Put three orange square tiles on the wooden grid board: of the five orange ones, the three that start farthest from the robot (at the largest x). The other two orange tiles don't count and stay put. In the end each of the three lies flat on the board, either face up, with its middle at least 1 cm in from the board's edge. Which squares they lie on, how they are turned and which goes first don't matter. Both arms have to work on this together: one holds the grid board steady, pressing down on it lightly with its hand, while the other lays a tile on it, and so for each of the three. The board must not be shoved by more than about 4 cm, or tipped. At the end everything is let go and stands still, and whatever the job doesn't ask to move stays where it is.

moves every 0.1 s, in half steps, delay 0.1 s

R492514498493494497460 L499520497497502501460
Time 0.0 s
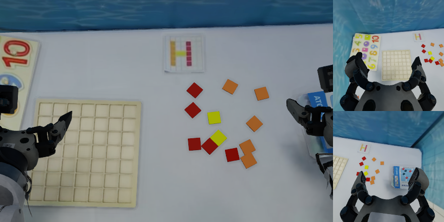C573 R566707323481557580597500523121e589702202 L446700312506557582600498495121e448698187

R483528499487490494460 L497540492495504502460
R470548499479482488460 L496576485488506501460
R459566498472476485460 L493598481486508502460
R453580500466472482461 L492616479484508501460
R451586501465470479475 L490622478483508503460
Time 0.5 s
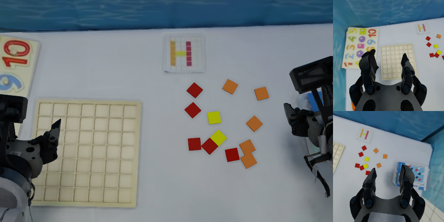C573 R560719322477573565593497537058e590702209 L446716309509562578599499490058e446698184

R453588500465470479490 L492620479481510502460
R453590500465470481500e506484582 L493614481481510502463
R462584502466472482500e506480582 L495596487486510502477
R474578503469474481500 L497582492488510503494
R483564503475480486500 L498560495488508503500
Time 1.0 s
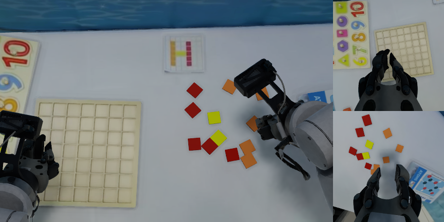C573 R549742320478592532579498561040e590699227 L445743305514573567598498481000e443697183

R484552501481484489500 L499544497490506502500
R490534502486488491500e504482539 L499524502495504502500
R493520501491492496500e512482532 L499514502
R506506505
R505502503
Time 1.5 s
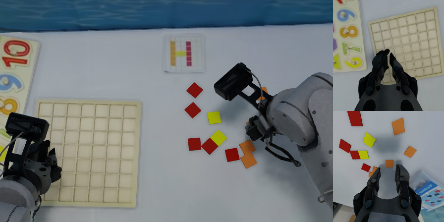C573 R546752320482597517572501570040e589695237 L444751304515577562598498478000e441697186

hold
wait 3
L500504500
L500512500
L501516498
L501514498
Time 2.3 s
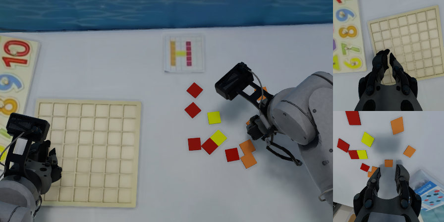C573 R546752321482597517572501570040e589695238 L444753304515577562598499478000e441697186

L500510500
L500510500
L500506500
L501506498
L502506501
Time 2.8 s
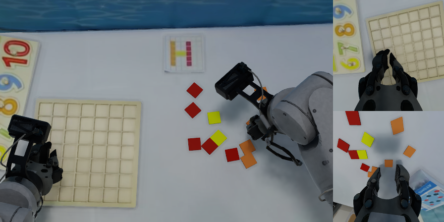C573 R546752321482597517572501570040e589695238 L444755304515577562598499478000e441697186

L500508500
L500506500
L500504500
L501506498
L501506498
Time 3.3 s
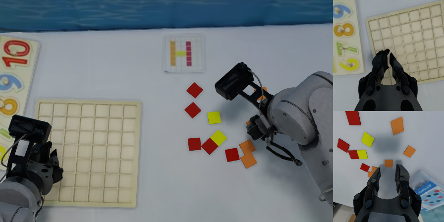C573 R546752321482597517572501570040e589695238 L444756305515577563597499478000e441697186

L502506496
L502506496
L502506496
L502506496
R501506503 L502504496
R500516504 L502504496
R501516503 L500504496
R499518502e514492509 L500504496
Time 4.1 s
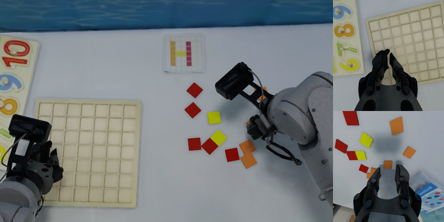C573 R546754321482597517572501570040e589695238 L444756305515576563597499478000e441697186

R498520504e515492511 L502504496
R505518503 L502504496
R504516500 L502504496
R500514500 L500504496
R500516500 L500504496
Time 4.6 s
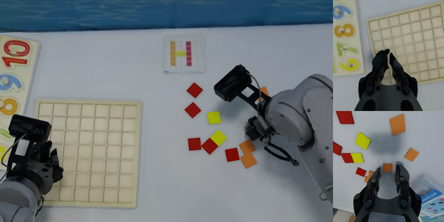C573 R546758322482597517572501570040e591694239 L444756305515576563597499478000e441697186

R501514498e512494508 L502504496
R502512492e513494506 L502504496
R507506490 L502504496
R507504490 L500504496
R506502492 L500504496
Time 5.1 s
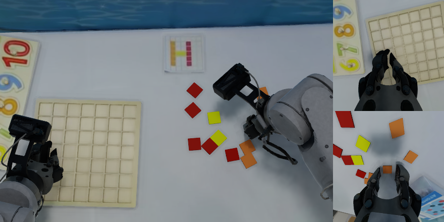C573 R546758323481596518572501570040e592693241 L444756305515576563597499478000e441697186

R503502493 L502504496
R503502495 L502504496
R500506496500500500472 L500504496
R499510497500500500472 L500504496
R502508496498500499481 L502504496
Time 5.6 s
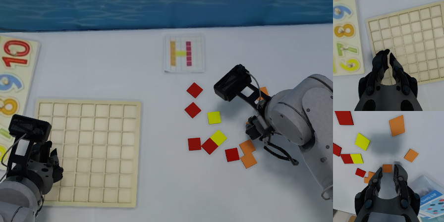C573 R546758322481597518572501570031e593693241 L444756305515576563597499478000e441697186

R503508495498502499491 L502504496
R503508495498502499491 L500504496
R503508495498500499491 L500504496
R503508493 L502504496
R503506493 L502504496
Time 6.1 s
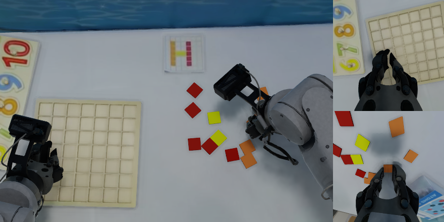C573 R546758323481596518572501570022e592693241 L444756305515576563597499478000e441697186

R503504495 L502504496
R503504495 L502504496
R500500500500500500490 L502504496
L502504496
L502504496
L502504496
L502504496
L502504496
L502504496
L502504496
L502504496
L502504496
L502504496
L502504496
R487484494 L502504496
R474470490500504500490 L502504496
R432462479502506501490 L502504496
R401466467500506500490 L502504496
R369474454499506502490e450504508 L502504496
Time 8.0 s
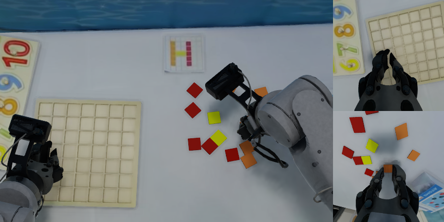C573 R539753320483597519575500567022e589693240 L444756305515576563597499478000e441697186

R360480450501508503490e442502510 L502504496
R361486453502506501490 L502502496
R359492452499506502490 L502502496
R367500453499508502490 L502504496
R377504456499508502490 L502504496
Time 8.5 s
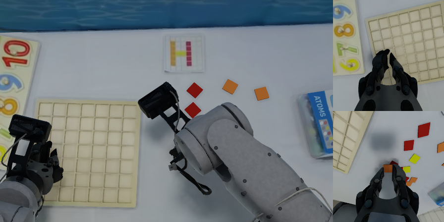C573 R507751308485597520580501560022e573694241 L444756305515577563597499478000e441697186

R394508462499508502490 L501502498
R407510468500508500490e438484504
R430512476500508500490e455482507 L501502498
R447514482500506500490 L501504498
R468514489 L501504498
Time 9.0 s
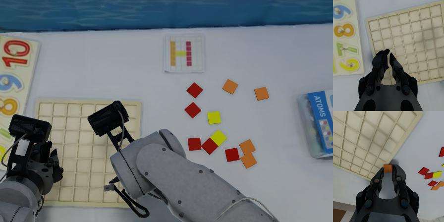C573 R485754300486597520585501553022e557692241 L444756305515577563597499478000e441697186

R477514492500504500490 L501502498
R491508500
R496504500e505494513
Re508494515 L501500498
R506500507
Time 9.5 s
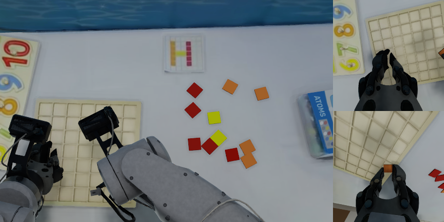C573 R481756298486597520586502550022e554690241 L444756305515577563597499478000e441697186

R505500504
hold
L501502498
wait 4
R500498500500500500519 L501500498
R500498500500500500519
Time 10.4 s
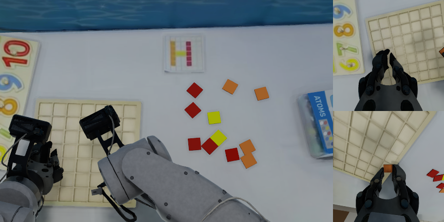C573 R482757299487597521586501550023e555690242 L444756305515577562597499478000e441697186

R508488506500502500514
R519478511
R547474531500506500500e545498526
R572476545500510500500e562498529
R603482563504510497500
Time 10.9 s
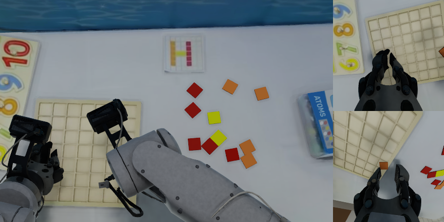C573 R487753302487597520588502548039e560690245 L445756305515577562597499478000e441697186

R613486566503510499500
R624494571501512498500
R629498574500514500500 L498502499
R629500574500514500500
R627502573501514498500e568482519
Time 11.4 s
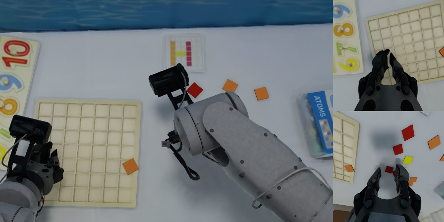C573 R515750318489597522592502540039e577689249 L445756305515577562597499478000e441697186

R618506568501512498500e560478519
R617508566502510496500
R602510556501510498500
R588512548500510500500 L500500500
R569512537500508500500
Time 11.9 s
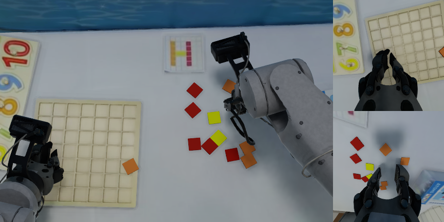C573 R541752333491597523595501532039e588685252 L445756305515577562597499478000e441697186

R554514530500508500500
R532512517
R518510508e507490508
R507506503e507492508
R507502503
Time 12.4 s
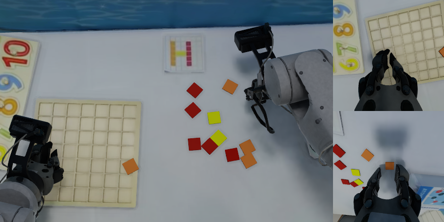C573 R550755338491597524596502528039e591683254 L445756305515577562597499478000e441697186

hold
hold
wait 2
R501506498
R502514496
R502518496
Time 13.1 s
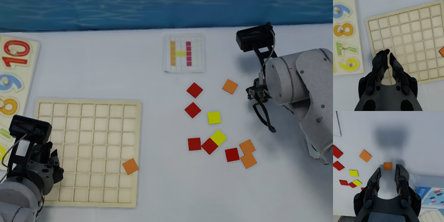C573 R551755339492597524596501528039e591683254 L445756305515577562597499478000e441697186

R500520496
R495516496
R495514496
R497512496
R499510493
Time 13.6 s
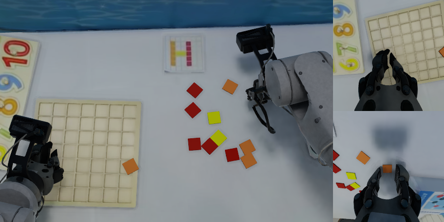C573 R551758339492597525596501528039e590683254 L445756305515577562597499478000e441697186

R500506491498500499473
R500504491496500498473
R502504492498500499481
R503504495498500499490
R502504496498500499491
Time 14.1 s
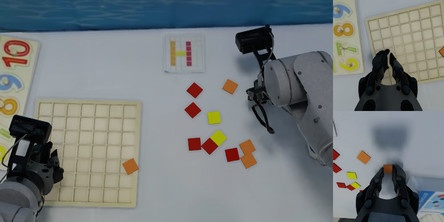C573 R551758339492597524596501528022e590683254 L445756305515577562597499478000e441697186

R502504496498500499491
R502504496
R500504496
R500504496
R502504496
R500500500
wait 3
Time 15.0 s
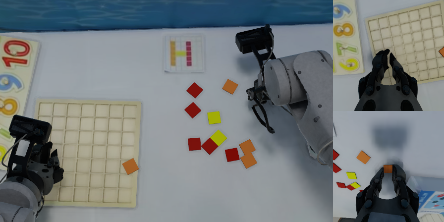C573 R551758339492597524596501528022e590683255 L445756305515577562597499478000e441697186

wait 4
R489486495500498500490
R477472492
R443464485502492501490
R414464475502490501490
R382470465504486502490
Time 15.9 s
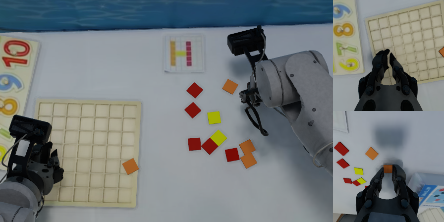C573 R547755336492597522596501529022e590683254 L445756305515577562597499478000e441697186

R369476459504484502490
R365484454501484503490
R362488455501484503490
R367492460501484503490
R371496460501484503490e429486511
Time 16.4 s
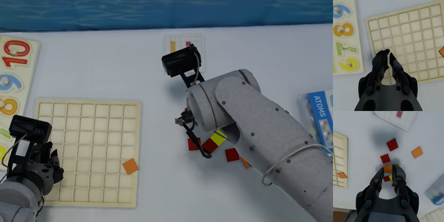C573 R514751324489597522591501542022e576684255 L445756305515577562597499478000e441697186

R386500465502484501490e432484508
R398502468503484499490 L498500499
R413506475502486501490
R422508477501488503490
R441510484500490500490
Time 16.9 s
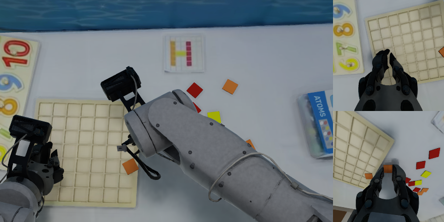C573 R491753316486597521585501552022e561682255 L445756304515577562597499478000e441697186

R453510487500490500490
R469508495502492501490
R483508499502494501490
R491504500
R495500502
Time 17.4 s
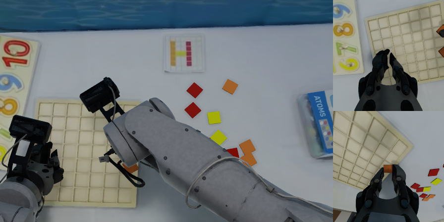C573 R482757313485597520581501558022e552680254 L445756304515577562597499478000e441697186

hold
Re505494509
Re505494509
R505498504
R503498504
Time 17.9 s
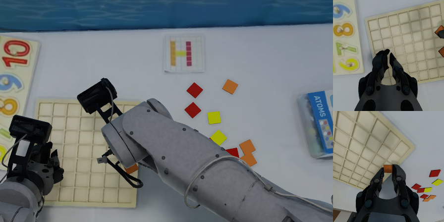C573 R481757313485597520581501559022e552679255 L445756304515577562597499478000e441697186

hold
hold
hold
R500498500499498502519
R500498500499498502519
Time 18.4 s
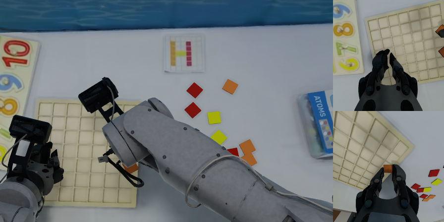C573 R482757313485597520581501559023e553679255 L445756304515577562597499478000e441697186

R510486507500496500514
R519472511500492500500
R555468533502484501500
R585472549502480501500
R617484566501480498500
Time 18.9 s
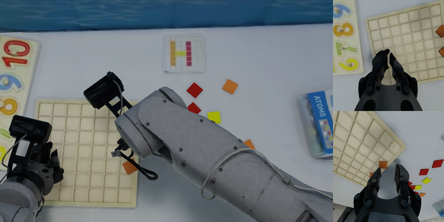C573 R485752315482597518576502565039e558679257 L445756304515577562597499478000e441697186

R624490569500478500500
R628498571500478500500
R628502571501478498500
R620506565501480498500
R610510558501482498500
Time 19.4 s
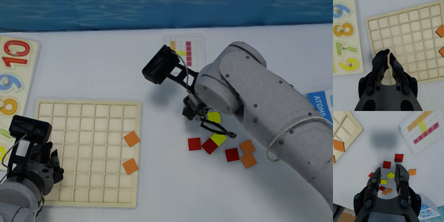C573 R514751330479597514560502580039e577677262 L445756304515577562597499478000e441697186

R589514546500486500500
R571514537500490500500
R543514522500492500500
R525512514
R509508504
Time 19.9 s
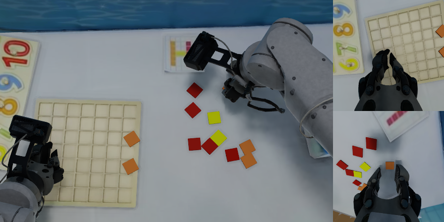C573 R534754341477597512549501587039e582672266 L445756304515577562597499478000e441697186

hold
hold
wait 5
R499504502
R500512504
R501518503
